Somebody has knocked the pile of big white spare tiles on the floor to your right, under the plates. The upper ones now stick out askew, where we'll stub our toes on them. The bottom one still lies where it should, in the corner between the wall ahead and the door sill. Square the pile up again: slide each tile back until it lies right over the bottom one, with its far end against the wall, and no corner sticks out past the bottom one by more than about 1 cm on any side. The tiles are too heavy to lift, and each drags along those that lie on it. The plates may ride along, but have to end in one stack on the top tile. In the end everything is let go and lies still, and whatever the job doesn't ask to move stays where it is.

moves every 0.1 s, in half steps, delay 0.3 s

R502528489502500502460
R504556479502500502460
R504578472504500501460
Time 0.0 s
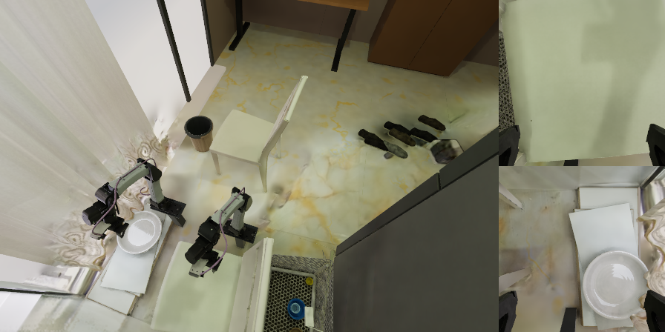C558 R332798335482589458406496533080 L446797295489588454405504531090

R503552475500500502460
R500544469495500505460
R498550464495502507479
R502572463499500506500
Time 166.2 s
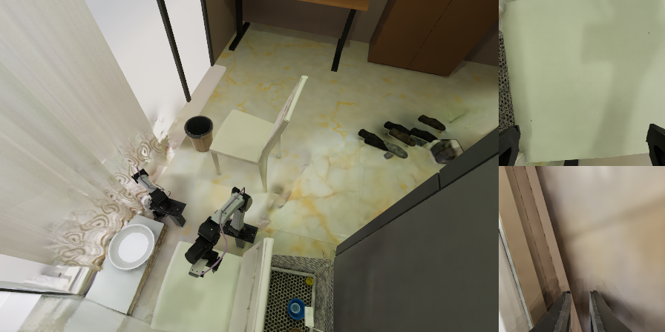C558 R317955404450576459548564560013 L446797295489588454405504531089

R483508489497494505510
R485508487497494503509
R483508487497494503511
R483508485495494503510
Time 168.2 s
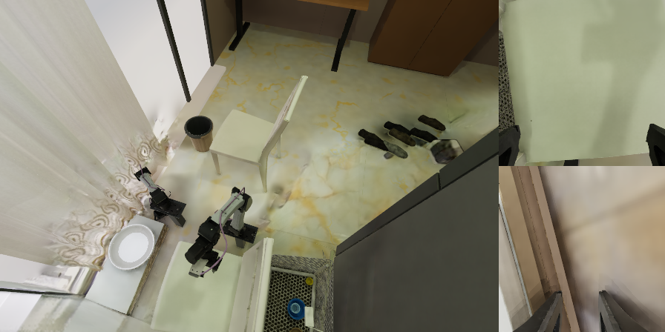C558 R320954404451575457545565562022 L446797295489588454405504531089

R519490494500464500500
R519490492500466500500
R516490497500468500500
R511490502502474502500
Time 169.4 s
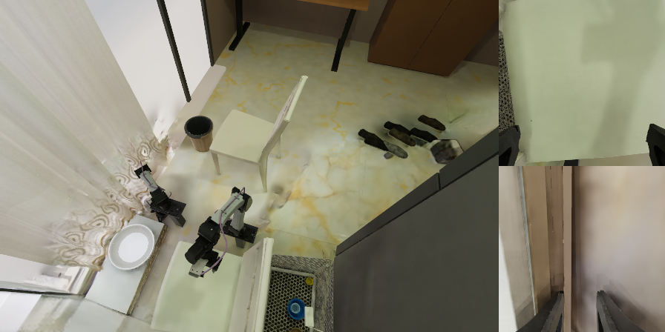C558 R328954401469576443521564574022 L446797295489588454405504531089

R497498503
hold
hold
hold
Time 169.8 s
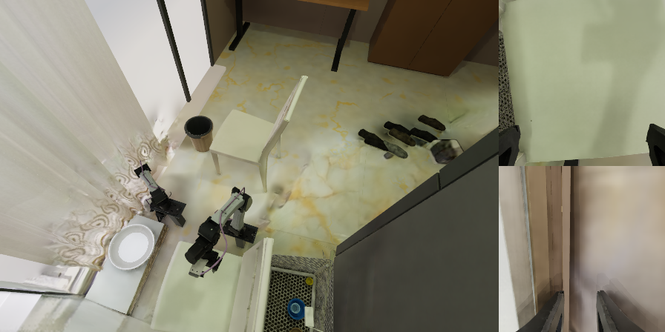C558 R326953403469576444521563574022 L446797295489588454405504531089

R496502491
R493504487
R491504488500502498500
R493506485
R494506483
R498508482
R501508477
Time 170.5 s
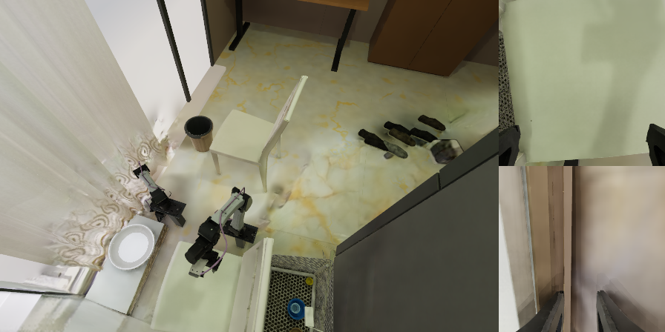C558 R326953402470577444521563575022 L446797295489588454405504531089

R506510478
R508510478
R508508480
R505506485
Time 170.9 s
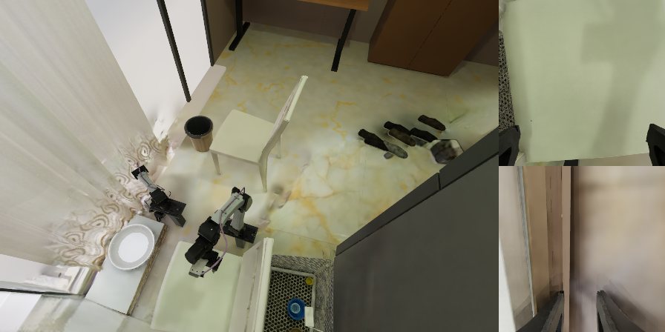C558 R324954402470578445521562576022 L446797295489588454405504531089

R505508487
R505506487
R503506487
R504506489
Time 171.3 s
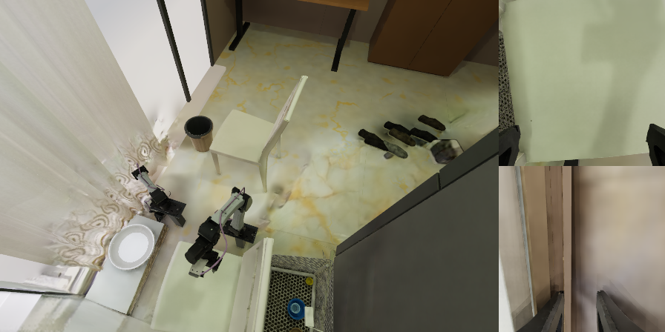C558 R325954401470577444522562575022 L446797295489588454405504531089

R506506489
R506506489
R506506489
R506506489
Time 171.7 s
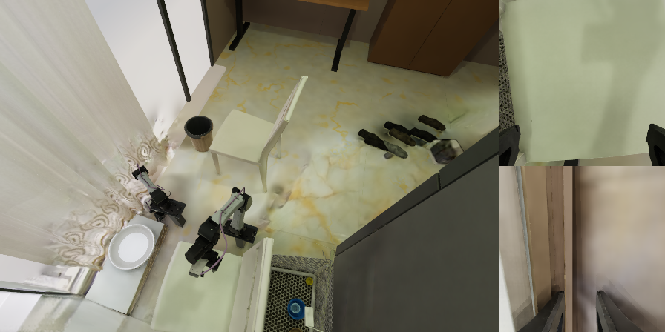C558 R325954401469577444522563574021 L446797295489588454405504531089

R506506489
R506506489
R506506489
R506506489
R506506489
R499502488499500504500
R494498489495500505500
R493498485495498507500
R490498484493498508500
R490498482494498510500
R487498478492498512500
R487496478492498512506
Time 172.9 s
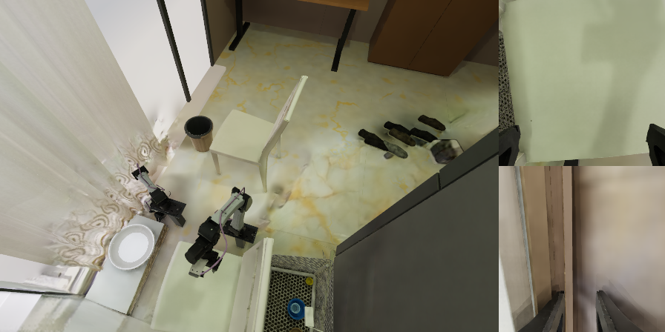C558 R324954401469577444523563574021 L446797295489588454405504531089

R487496476491498514506
R484496475491498514508
R484496473491496514508
R484496475491498514510
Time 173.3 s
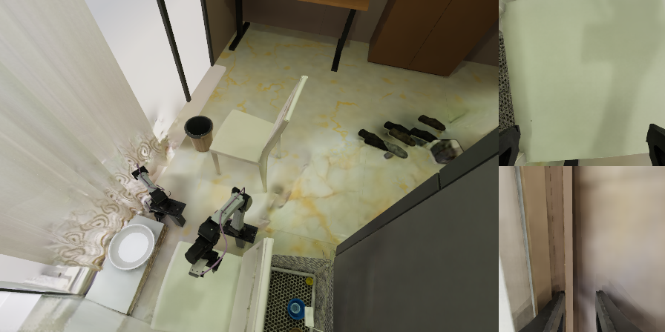C558 R324954401469577444523563574021 L446797295489588454405504531089

R484496475491498514510
R484496475491496514510
R484496475491496514510
R484496475491496514509
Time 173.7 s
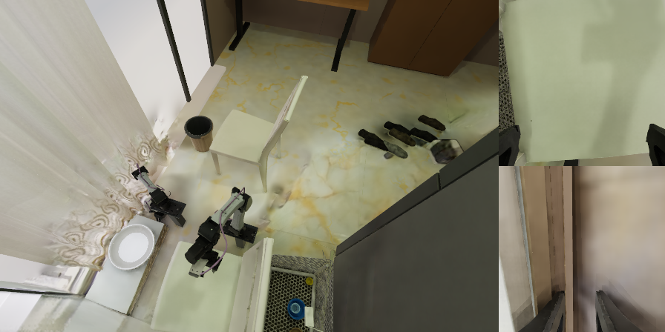C558 R324954401469577444523563574021 L446797295489588454405504531089

R484496473491496516511
R484496473491496516511
R484494473491496516513
R484496473491496516512
R484496473493496516513
R484496473493496516512
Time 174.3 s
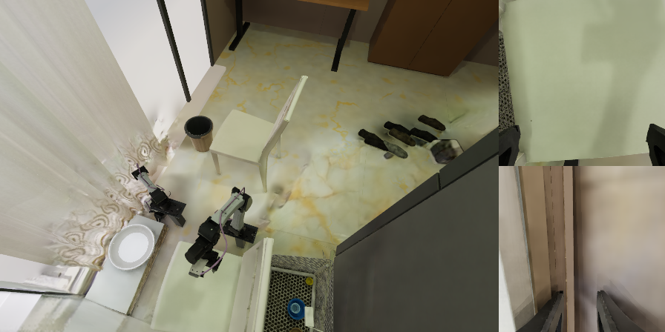C558 R324954401468576444524564573023 L446797295489588454405504531089

R482494473493496516514
R482494473493494516514
R482494473493494516516
R482492473493494516516
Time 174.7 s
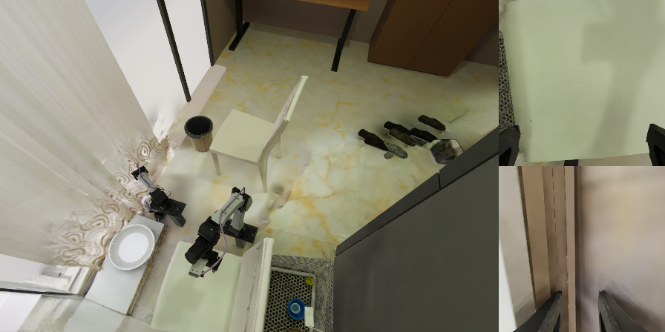C558 R324954400468576444524564573025 L446797295489588454405504531089

R482492471491494516517
R480492472491494516517
R480492472491494516517
R482492471491494516517
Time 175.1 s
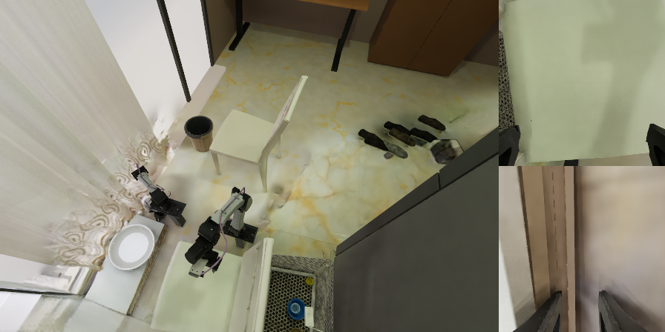C558 R324954401468577445524563574025 L446797295489588454405504531089

R485494477493496514507
R490494480494496510507
R493496485495496507507
R497496486497496505507
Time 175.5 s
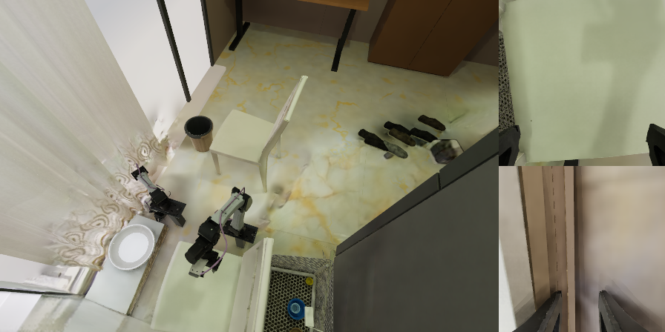C558 R324954401468577445524563574025 L446797295489588454405504531089

R495496487497496505507
R495496487497496505508
R497496486495496505508
R497496486495496505507
R495496487497496505507
R495496487497496505507
R495496487497496505508
R497496486495496505507
R495496487497496505507
R495496487497496505507
R495496487497496505508
R497496486495496505507
R495496487495496505507
R493496485495498507508
R488496482494498510508
R487494478492498510510
R485494477490498512509
R482492473489498515511
R480492472487498517511
